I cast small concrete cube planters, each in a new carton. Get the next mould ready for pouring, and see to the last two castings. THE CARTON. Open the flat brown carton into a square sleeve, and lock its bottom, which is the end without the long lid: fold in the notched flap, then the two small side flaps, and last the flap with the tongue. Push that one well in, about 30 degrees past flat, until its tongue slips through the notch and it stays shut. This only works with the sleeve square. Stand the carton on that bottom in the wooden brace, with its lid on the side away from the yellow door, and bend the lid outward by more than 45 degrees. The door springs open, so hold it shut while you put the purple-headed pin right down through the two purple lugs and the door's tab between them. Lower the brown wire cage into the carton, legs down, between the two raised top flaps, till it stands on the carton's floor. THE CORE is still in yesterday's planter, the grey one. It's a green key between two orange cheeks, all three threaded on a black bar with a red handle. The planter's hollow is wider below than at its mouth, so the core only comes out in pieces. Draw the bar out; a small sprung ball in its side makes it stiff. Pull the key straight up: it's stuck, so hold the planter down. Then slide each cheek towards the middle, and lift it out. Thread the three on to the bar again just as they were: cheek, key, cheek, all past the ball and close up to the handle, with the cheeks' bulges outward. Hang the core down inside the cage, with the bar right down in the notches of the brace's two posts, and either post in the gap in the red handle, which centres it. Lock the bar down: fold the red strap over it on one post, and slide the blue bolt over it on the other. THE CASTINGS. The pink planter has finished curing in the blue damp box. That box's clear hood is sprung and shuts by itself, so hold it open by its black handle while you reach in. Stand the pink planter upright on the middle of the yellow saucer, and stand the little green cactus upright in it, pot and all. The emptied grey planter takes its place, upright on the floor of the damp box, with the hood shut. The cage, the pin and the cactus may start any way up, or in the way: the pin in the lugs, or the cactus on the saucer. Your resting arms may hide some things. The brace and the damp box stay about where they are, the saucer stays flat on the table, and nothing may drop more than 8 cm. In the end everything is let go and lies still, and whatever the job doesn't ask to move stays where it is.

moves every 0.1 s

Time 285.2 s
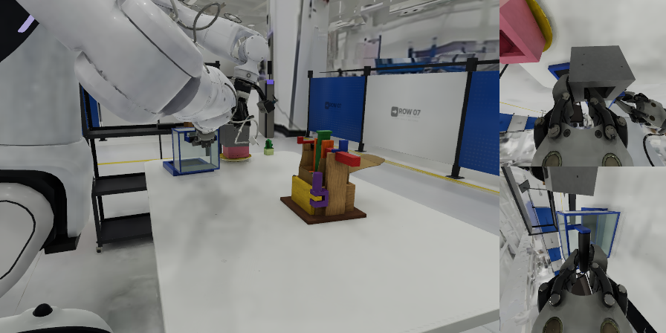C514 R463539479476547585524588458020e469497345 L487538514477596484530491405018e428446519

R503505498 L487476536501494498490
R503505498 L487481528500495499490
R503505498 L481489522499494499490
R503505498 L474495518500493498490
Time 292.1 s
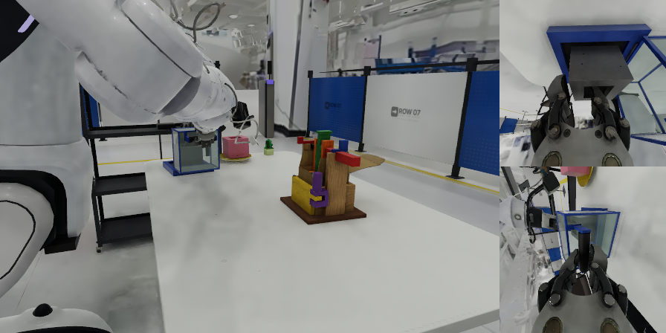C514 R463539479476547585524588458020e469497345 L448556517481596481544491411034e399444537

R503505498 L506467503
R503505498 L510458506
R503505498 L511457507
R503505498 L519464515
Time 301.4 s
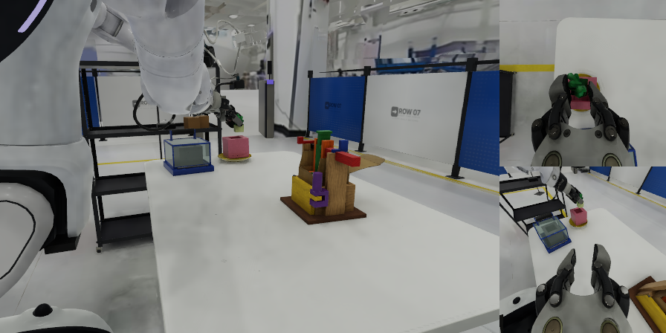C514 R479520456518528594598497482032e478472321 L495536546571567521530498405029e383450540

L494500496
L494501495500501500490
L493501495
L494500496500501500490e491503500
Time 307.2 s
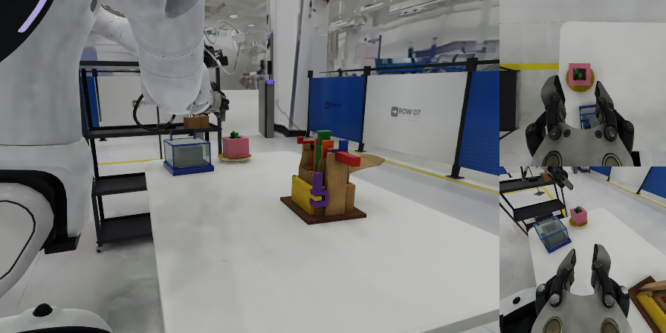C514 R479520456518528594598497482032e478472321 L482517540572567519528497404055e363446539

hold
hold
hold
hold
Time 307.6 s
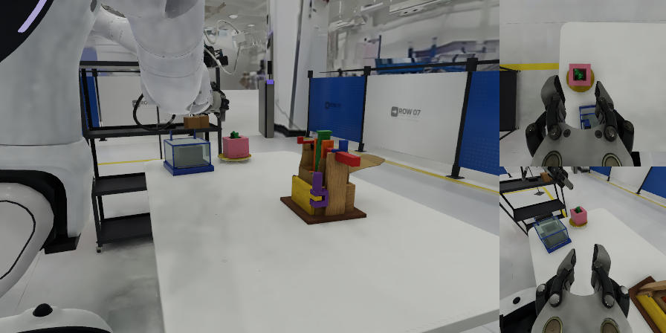C514 R479520456518528594598497482032e478472321 L482517540572567519528497404055e363446539

done
